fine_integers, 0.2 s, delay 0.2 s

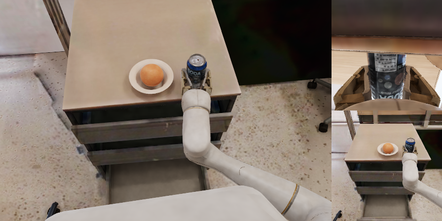R 711 -192 58, 99 -16 6, 16 99 0, 63. Camera 135 -2 760, 53 -8 -84, -15 -99 0
71053,-19243,5831,1195,15120,-1305,6291

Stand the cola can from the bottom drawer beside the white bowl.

71047,-19242,5707,1195,15120,-1305,10534
